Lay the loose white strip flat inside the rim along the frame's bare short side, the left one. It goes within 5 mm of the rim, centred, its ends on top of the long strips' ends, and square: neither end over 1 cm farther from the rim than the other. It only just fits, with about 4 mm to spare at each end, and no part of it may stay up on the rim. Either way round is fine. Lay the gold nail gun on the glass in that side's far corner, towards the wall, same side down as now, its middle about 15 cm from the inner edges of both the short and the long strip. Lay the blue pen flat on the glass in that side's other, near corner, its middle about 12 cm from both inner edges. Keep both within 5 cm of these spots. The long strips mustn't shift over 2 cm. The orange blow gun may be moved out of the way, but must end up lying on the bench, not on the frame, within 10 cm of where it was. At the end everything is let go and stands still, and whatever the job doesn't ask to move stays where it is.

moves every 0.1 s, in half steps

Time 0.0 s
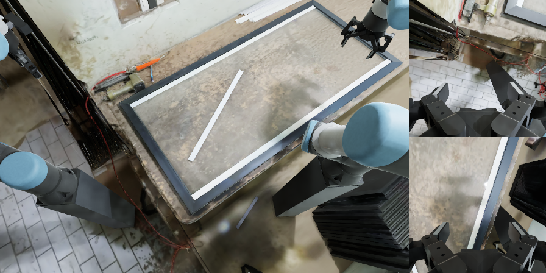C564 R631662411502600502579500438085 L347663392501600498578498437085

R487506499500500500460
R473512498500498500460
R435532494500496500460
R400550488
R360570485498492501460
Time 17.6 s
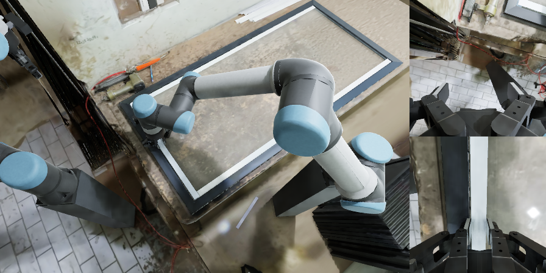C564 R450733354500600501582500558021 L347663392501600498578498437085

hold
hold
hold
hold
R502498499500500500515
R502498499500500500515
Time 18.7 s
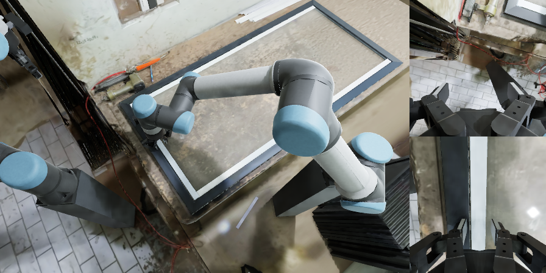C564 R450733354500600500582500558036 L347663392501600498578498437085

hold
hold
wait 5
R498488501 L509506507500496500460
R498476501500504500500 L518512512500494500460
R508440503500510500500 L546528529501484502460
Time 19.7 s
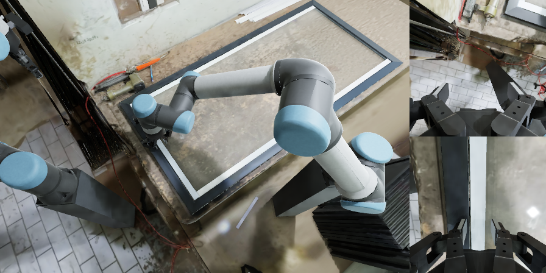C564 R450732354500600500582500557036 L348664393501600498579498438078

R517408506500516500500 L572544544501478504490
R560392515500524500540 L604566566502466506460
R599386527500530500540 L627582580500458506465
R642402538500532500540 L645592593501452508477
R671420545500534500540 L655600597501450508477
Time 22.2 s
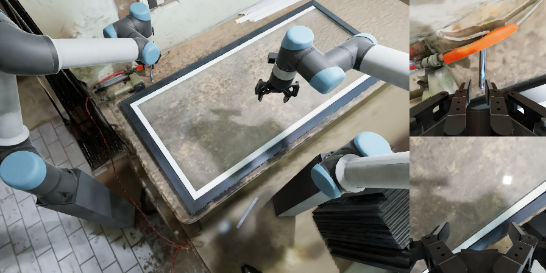C564 R561692380499600501600501493085 L429724451490599497598511519022

R508502503 L502504506
R505502502 L500502504
R503502503
hold
hold
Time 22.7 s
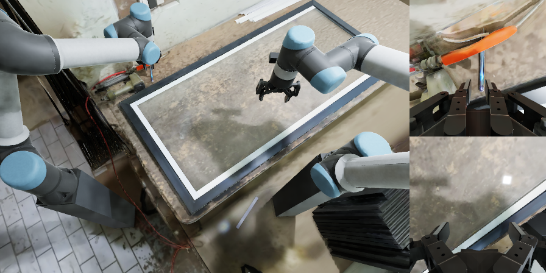C564 R562692380500600500600500492085 L430724452490599498598511519022

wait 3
L501508504
L500518506500504500500
L502530510
L502540514
L503542512
L502542510
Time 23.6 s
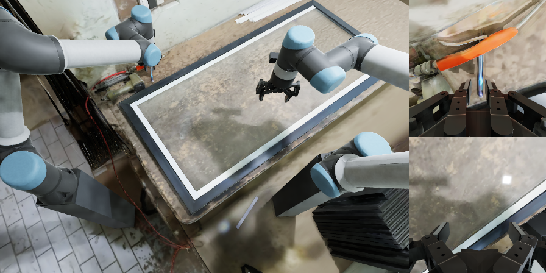C564 R562692380500600500600500492085 L430729453490599498598511518022

L500540506
L501538504
L500538500
L499536498
L497528499
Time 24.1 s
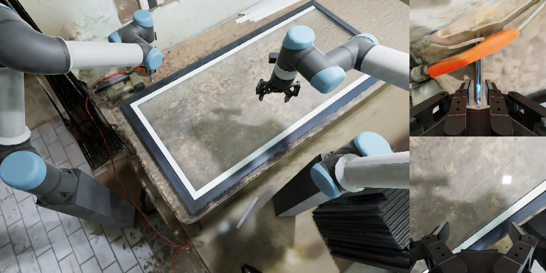C564 R562692380500600500600500492085 L430733454490599498598510518022

L497520497
L497514497
L497510497
L497508497
L497506497
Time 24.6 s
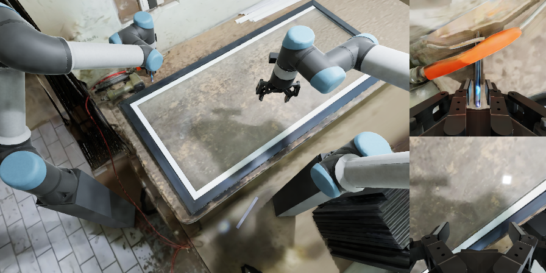C564 R562692380500600500600500492085 L430735454490599498598510518022

L499506496
L499504498
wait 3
L500500500500502500500
L500502500
hold
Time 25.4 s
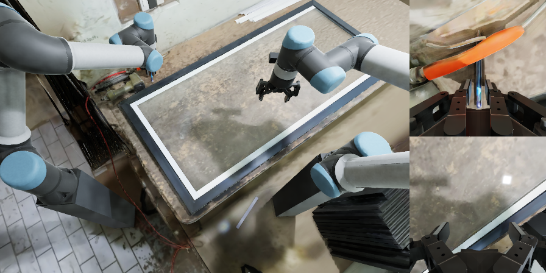C564 R562692380500600500600500492085 L430736454490599498598511517022

L500504500
L502504499
L502504499
L502506499
L502506499
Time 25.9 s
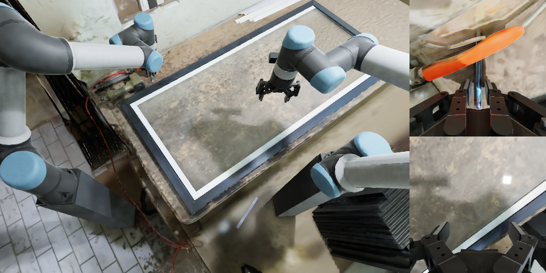C564 R562692380500600500600500492085 L430737454490599498598511517022

L500506500
L500506500
L500506500502500499492
L502504499502500499492
L502504499502500499492
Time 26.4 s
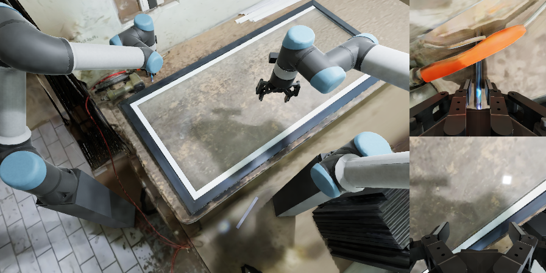C564 R562692380500600500600500492085 L430738454490599498598511517018

L502504499
L502504499
L502506499
L502506499
L502506499
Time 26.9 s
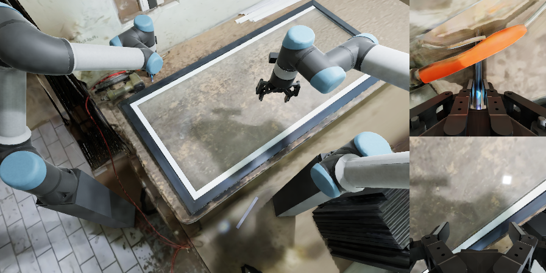C564 R562692380500600500600500492085 L430738454490599499598510517014

L500500500
hold
L499498498
hold
L499498498500500500486
L499500498500500500486
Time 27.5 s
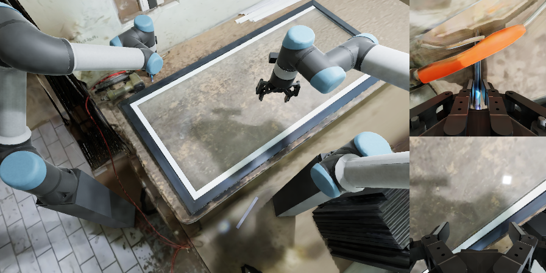C564 R562692380500600500600500492085 L430738454490600499598510517014

L499500498500500500486
hold
L497496499500500500492
L497496499498500501491
L499496498498500501491
L499496498
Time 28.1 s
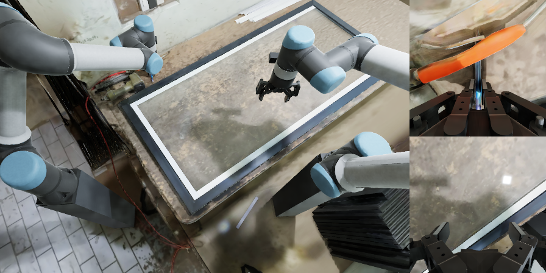C564 R562692380500600500600500492085 L430738454490600499598510517009

L499496498
L499496498
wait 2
L505494496500520500491
L510490494500540500491
L517490489500568500491
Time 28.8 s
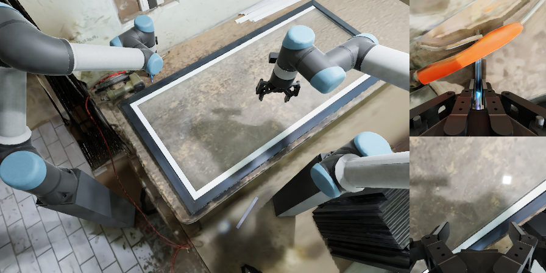C564 R562692380500600500600500492085 L430738454490599499599510510009

L526490483498590501491
L529484482498598501491
L531478481500600500491
L526450483500576500491
L520424485500552500491
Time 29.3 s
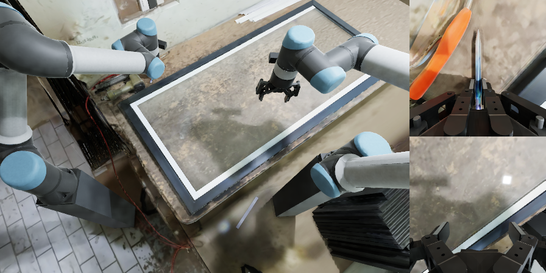C564 R562692380500600500600500492085 L434736451490599503593511465009

L520402479500530500491
L521388472500514500491
L539388441502506499491
L557392412
L577406376
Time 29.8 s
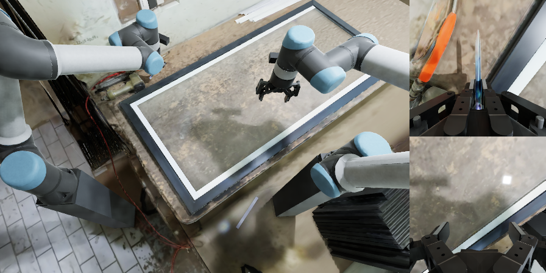C564 R562692380500600500600500492085 L438723444490599504589511457009

L591418347
L599438324
L605454311
L606470302
L606480298
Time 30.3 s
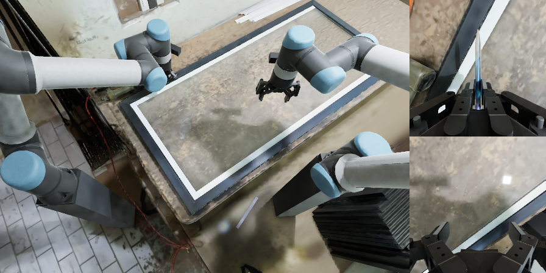C564 R562692380500600500600500492085 L453715419490599505589511457009

L605486296
L605488296
L605490296
L607492295
L606494293
